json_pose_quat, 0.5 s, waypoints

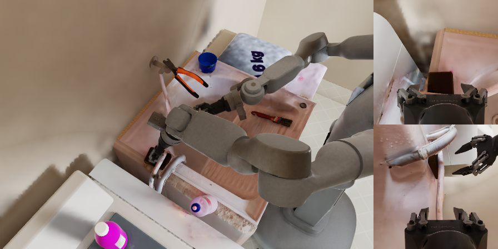R 589 222 70, 64 68 -34, 26 23 94, 54. L 608 407 77, 40 7 -91, 18 -98 0, 89. Camera 248 739 1001, 29 -46 -84, -84 -54 0
{"right": {"position": [0.589, 0.222, 0.070], "rotation": [0.204, 0.314, 0.756, 0.537], "gripper": 0.054}, "left": {"position": [0.608, 0.407, 0.077], "rotation": [0.019, -0.974, -0.086, -0.209], "gripper": 0.089}}

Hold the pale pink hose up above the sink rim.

{"right": {"position": [0.566, 0.200, 0.082], "rotation": [0.202, 0.311, 0.757, 0.538], "gripper": 0.055}, "left": {"position": [0.584, 0.401, 0.127], "rotation": [0.016, -0.974, -0.085, -0.207], "gripper": 0.090}}
